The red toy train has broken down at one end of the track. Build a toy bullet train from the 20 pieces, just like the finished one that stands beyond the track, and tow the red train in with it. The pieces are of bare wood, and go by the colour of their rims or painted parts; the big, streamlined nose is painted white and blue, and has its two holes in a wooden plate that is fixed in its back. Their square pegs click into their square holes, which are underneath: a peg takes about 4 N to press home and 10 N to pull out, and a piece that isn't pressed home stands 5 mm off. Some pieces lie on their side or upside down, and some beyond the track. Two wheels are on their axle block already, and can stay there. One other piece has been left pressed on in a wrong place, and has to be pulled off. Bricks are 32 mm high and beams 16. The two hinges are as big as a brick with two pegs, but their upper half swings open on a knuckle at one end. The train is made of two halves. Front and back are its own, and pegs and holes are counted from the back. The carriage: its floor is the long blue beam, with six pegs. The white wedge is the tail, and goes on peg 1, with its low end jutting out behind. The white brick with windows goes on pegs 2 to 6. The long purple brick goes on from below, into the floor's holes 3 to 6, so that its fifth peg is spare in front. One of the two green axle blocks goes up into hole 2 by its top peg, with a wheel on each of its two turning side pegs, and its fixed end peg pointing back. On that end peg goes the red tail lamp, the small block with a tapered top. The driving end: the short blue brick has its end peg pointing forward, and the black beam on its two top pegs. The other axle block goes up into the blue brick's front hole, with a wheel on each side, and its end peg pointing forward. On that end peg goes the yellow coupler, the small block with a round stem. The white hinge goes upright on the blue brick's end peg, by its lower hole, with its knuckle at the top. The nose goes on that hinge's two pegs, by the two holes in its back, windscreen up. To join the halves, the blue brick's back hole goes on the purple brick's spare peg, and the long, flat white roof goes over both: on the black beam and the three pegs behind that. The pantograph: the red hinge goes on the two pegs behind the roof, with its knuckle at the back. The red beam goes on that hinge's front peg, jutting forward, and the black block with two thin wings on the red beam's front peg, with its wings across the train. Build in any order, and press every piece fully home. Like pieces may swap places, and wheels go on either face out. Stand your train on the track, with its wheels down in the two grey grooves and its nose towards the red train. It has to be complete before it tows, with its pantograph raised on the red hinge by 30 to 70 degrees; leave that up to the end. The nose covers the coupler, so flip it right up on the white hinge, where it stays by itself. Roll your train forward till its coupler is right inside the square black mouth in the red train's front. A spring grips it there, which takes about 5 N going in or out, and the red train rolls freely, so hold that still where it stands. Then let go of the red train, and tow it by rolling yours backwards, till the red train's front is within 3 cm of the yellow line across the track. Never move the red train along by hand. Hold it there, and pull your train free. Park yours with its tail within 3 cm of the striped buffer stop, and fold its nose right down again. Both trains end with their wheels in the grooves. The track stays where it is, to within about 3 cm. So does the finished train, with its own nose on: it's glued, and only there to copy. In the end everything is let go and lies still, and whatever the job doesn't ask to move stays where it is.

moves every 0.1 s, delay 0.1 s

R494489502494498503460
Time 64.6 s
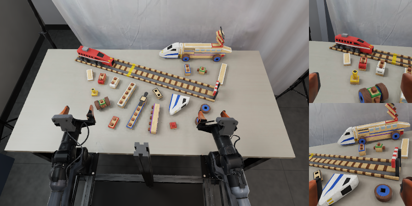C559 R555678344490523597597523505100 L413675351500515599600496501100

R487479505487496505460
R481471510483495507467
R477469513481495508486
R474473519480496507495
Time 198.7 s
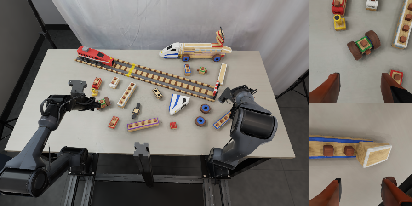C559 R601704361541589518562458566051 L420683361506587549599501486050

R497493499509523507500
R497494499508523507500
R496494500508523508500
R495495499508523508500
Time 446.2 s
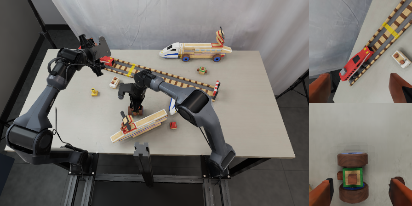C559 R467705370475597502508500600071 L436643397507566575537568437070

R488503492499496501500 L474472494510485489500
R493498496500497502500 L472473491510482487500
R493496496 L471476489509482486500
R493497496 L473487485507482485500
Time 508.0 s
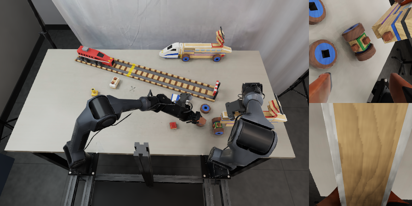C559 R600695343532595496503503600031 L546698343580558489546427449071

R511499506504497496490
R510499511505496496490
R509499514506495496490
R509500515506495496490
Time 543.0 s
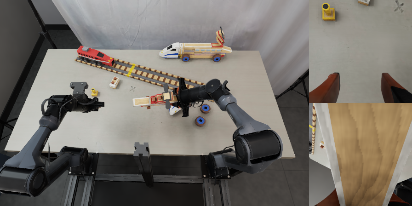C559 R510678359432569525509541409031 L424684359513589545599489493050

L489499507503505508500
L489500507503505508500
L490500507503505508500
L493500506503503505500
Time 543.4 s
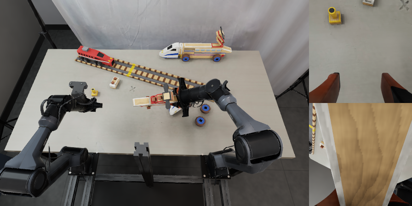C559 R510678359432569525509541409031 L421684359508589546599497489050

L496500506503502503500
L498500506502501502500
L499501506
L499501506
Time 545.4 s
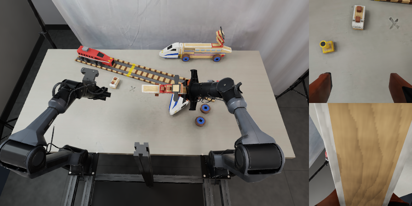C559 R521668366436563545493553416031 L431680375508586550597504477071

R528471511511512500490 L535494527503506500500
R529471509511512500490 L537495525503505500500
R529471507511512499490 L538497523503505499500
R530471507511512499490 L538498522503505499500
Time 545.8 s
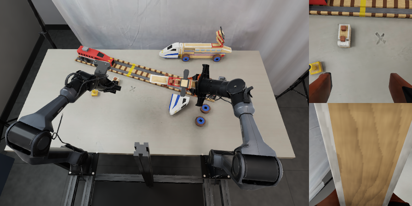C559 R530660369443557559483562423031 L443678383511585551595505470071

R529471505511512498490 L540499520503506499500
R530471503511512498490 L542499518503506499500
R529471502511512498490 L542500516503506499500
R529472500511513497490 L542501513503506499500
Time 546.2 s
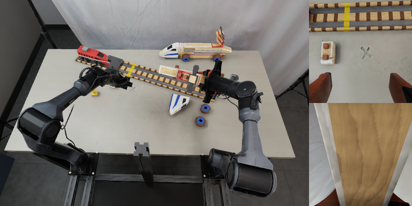C559 R540651371452551571475570433031 L456679390515584553593506463071

R529471498512513497490 L543502511503506499500
R529471497512513497490 L543502510503505498500
R521479499508510497490 L544503508503505498500
R511486501505505498490 L545503506503505498500
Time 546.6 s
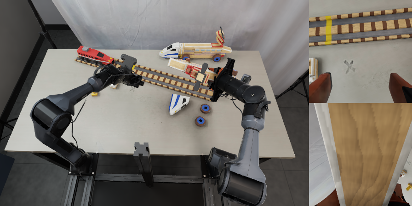C559 R548644370463545581469577444031 L470681393520582554590507457071

R505492501503503499490 L544504505503506498500
R505494501503503499490 L544504503502506498500
R504495502503502499490 L545505501502506498500
R504495502503502499490 L545505499502506497500
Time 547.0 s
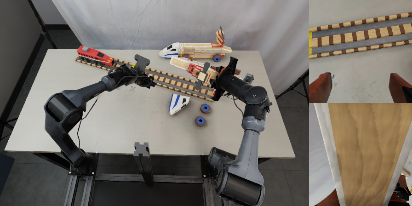C559 R549642369464544583469578445031 L485684395524581554587507451071

R504496502502502499490 L544506496502506497500
R503496502502502499490 L544507495502505497500
R502497501 L544507494502505497500
R502498501 L544507492502506497500
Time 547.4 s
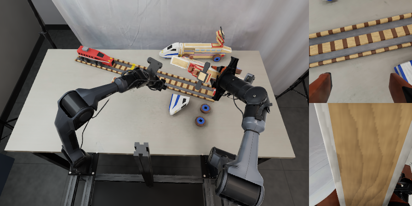C559 R550642370466543584469579447031 L499687393530579553583506445071

L543507490502506497500
L542507489502506497500
L542508487502505497500
L542509486502505497500
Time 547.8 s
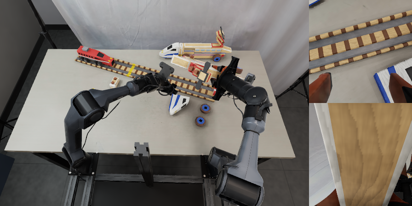C559 R550641370466542584469579448031 L513691390535578552579505439071

L541509485502506497500
L541509483501506497500
L540509481501506497500
L539509480501506497500
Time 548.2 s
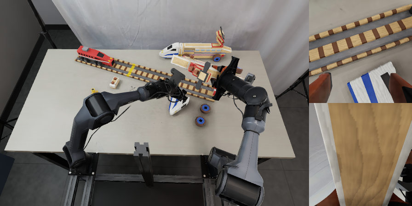C559 R550641370466542584469579448031 L526696385540576551575505434071

L538509478501506497500
L538510477501506497500
L537510477501505497500
L536510475501505496500
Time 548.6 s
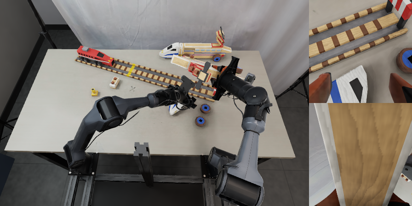C559 R550641370466542584469579448031 L538702378545575548570504429071

L533510476500505496500
L529508478500505497500
L523505481500504497500
L519504487500503498500
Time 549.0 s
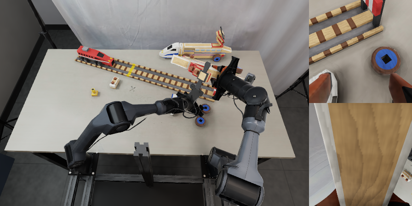C559 R550641370466542584469579448031 L547707370550574546566502425071

L517504491500502498500
L514503494
L511503494500501498500
L510501494
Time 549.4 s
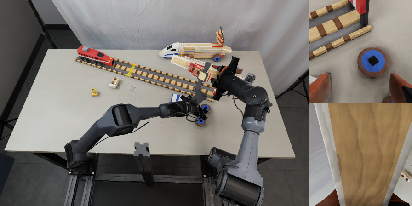C559 R550641370466542584469579448031 L552710368552573544564502423071

L509500495
L510499495500501498500
L509500495
L508499495
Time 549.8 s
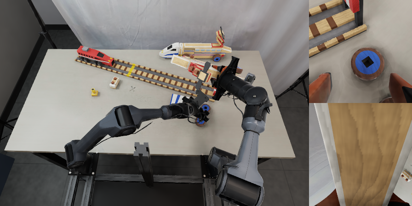C559 R550641370466542584469579448031 L554712367552573544563501423071

L506497495
L504495496
L503494497
L502495498
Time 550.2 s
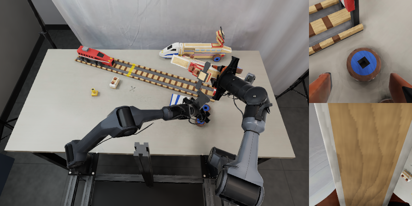C559 R550641370466542584469579448031 L556713366553573544563501422071

L502495498
L501496499
L500497499
L499498500
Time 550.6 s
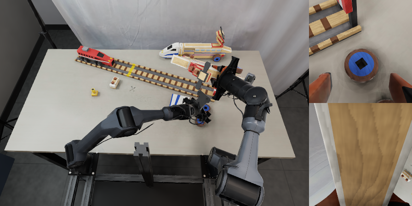C559 R550641370466542584469579448031 L556712365553573543563501422071

L499498500
hold
hold
hold
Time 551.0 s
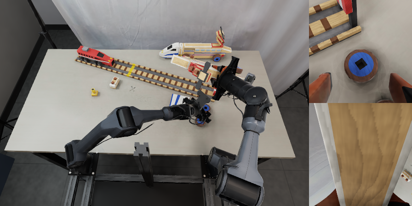C559 R550641370466542584469579448031 L556712365554572543563500422071

hold
hold
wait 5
L505506504
L509510508
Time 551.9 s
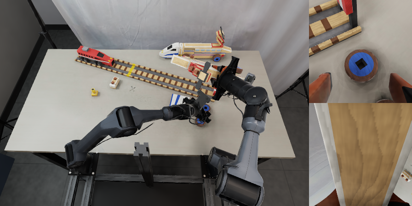C559 R550641370466542584469579448031 L556712365554572544563500422071

L511513510
L509515510
L506515508
L504512507
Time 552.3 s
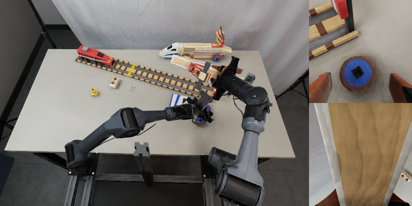C559 R550641370466542584469579448031 L560714367554572544562501422071

L503510508
L504510508
L504510509
L503511509
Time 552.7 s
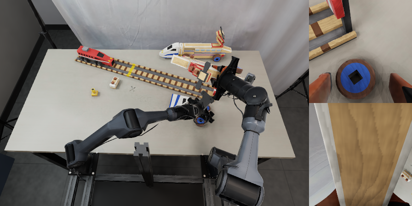C559 R550641370466542584469579448031 L562716367554572544562501421071

L501509507
L499507506
L499505505
L499505505
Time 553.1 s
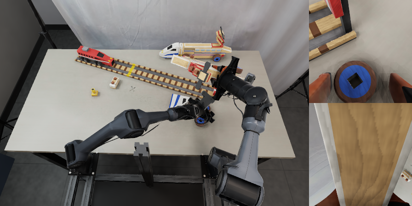C559 R550641370466542584469579448031 L563718368554572544562501421071

L499505505
L498505505
L498504505
L499502503
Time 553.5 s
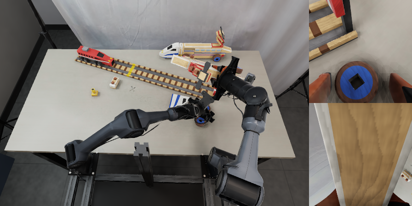C559 R550641370466542584469579448031 L563718369554572543562501422071

hold
hold
hold
L500500499501501500467
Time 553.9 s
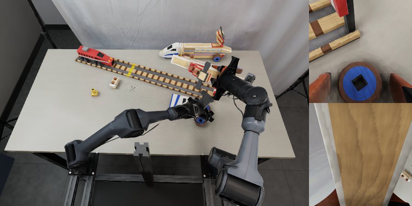C559 R550641370466542584469579448031 L562719370554572543563500422071

L500500500501501500467
L500500500500500500480
L500500499500500500487
L500500499500500500487
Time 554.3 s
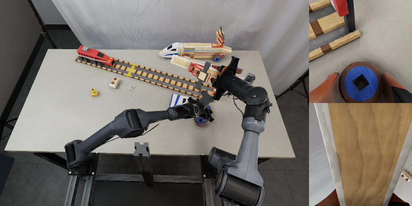C559 R550641370466542584469579448031 L562719370553572543563501422051

L501500499500500500487
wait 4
L499489501
L498478502
L489471509497496498490
L482464517494492495490
L479465522493490494490
L473470525491489494490
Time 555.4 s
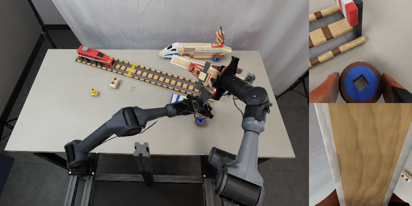C559 R550641370466542584469579448031 L560711372553573543566497424051

L470475524490488495490
L470477522490488495490
L468476521490488494490
L466476520490487493490
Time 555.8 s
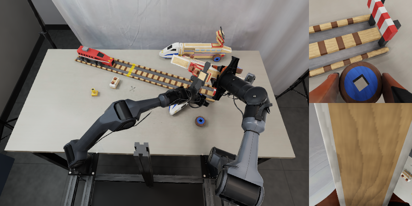C559 R550641370466542584469579448031 L551704380551575542575486435051

L469478518491488493490
L468479518490487493490
L465480517489487492490
L468483514490488493490
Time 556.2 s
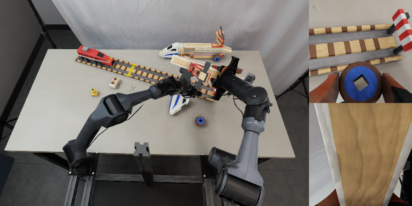C559 R550641370466542584469579448031 L541698387550576541581476447051

L465484512490487493490
L463485511489486493490
L468488509491488494490
L465488508490487493490
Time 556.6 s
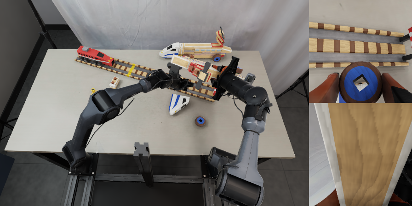C559 R550641370466542584469579448031 L529694392549578540586465463051

L462489507489486493490
L468490505490488493490
R498508500499497494490 L466489504490487493490
R496517499497494488490 L462490502489486492490
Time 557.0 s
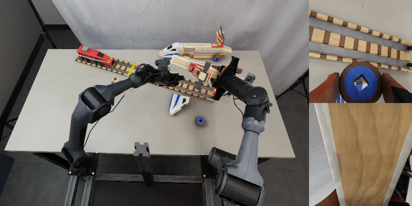C559 R551641370466542584469579448031 L518691395548579538588457479051

R496517499497494488490 L468491501491488493490
R496520499497493485490 L466491500491487493490
R497523499497493483490 L463492499490485492490
R498519500498494486490 L471493498491488493490
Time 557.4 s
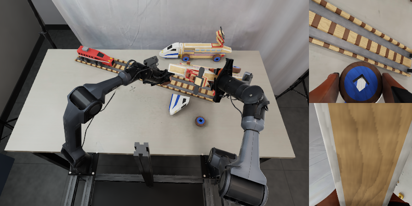C559 R549646369466550580485581443031 L507689396548580536587450496051

R499521500498494485490 L468495497490487493490
R499523499498492484490 L464496495489485492490
R500519500498494487490 L471498494491488494490
R500520499498493485490 L470500492490487493490
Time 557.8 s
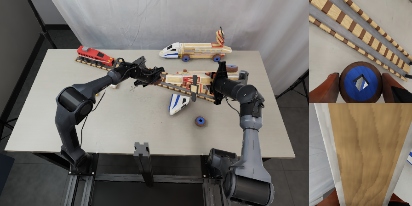C559 R548651368468557576503580441031 L496688396548581535582445515051

R500521499498492483490 L466502489489486493490
R501517500499493486490 L474502490491488494490
R501518500499492485490 L472504490490487493490
R500519500500491483490 L468506487489485493490
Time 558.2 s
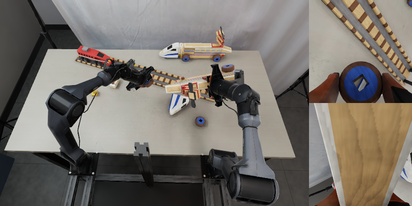C559 R547656368470563571521577440031 L486689393547582533576443532051

R501515500500493486490 L476504489491488494490
R501516500500492485490 L474505487491487493490
R500517500501490483490 L471507484489485492490
R501514501501492486490 L478505487492488494490
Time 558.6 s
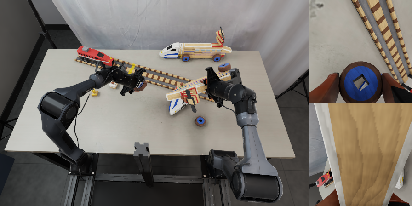C559 R546660367472568568538572442031 L477691390548583530567444548051

R501514500501491485490 L489510486494490495490
R501513501502491485490 L498514484495492496490
R502511502502492486490 L501513487496493496490
R502513502502491485490 L502507493498496497490
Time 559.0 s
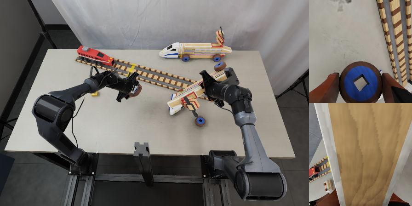C559 R545664367475572565554566447031 L472696385548583528559446560051

R501514502503489482490 L502500498
R500514502504486480490 L502498499
R500514502504485479490 L501498499
R499512503504485479490 L501498499
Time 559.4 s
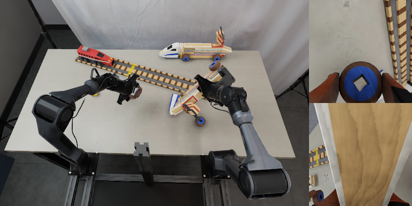C559 R544668366479575562571556457031 L472697384548583528556446562051

R499511503505485479490 L501498499
R501508503504489485490 L501498499
R500507504504489485490
R498507504505487484490
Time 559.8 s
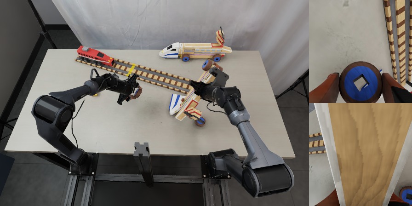C559 R543670366483578561585542470031 L472697384549582529556445562051

R499505504505490487490
R499505504505489486490
R498505504505487484490
R499505504505489487490
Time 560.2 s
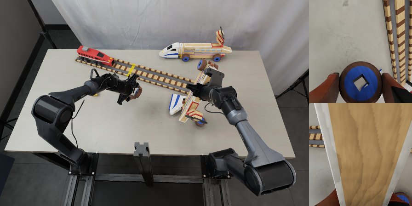C559 R542672367486578561593532481031 L472696384549582529556445562051

R500504504504493491490
R501502503503497495490
R502501503502498496490
R502501503502499497490
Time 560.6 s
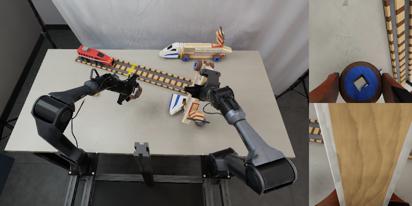C559 R541673367487578561596525489031 L472696384549582529556445562051

R502501503502499498490
R502500502
hold
hold
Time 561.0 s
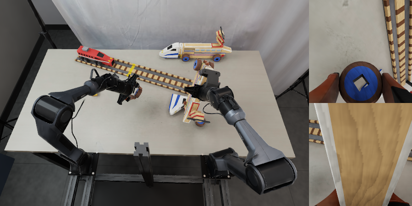C559 R542673368488578562597524490031 L472696384549582529556445562051

hold
R497502501502494494490
R494503501503489489490
R492504502505485485490
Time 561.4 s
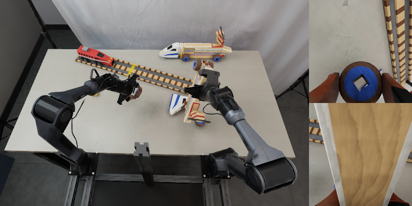C559 R542673368488577562598520493031 L472696384549582529556445562051

R491504502505484484490
R490503502505483483490
R490503502505483483490
R489502502506483484490
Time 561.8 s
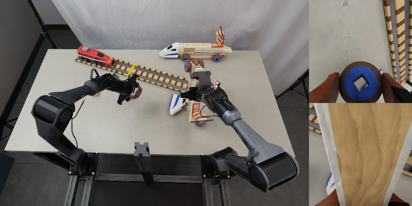C559 R538674368490576564599502513031 L472696384549582529556445562051

R488502502506483484490
R487502502506483484490
R487502502506482484490
R487501501506482485490
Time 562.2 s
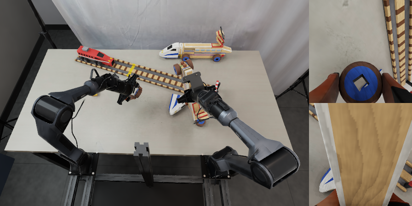C559 R534675369490574567593484532031 L472696384549582529556445562051

R486501500507482485490
R485501499507482485490
R485501499507482485490
R484501499507483485490
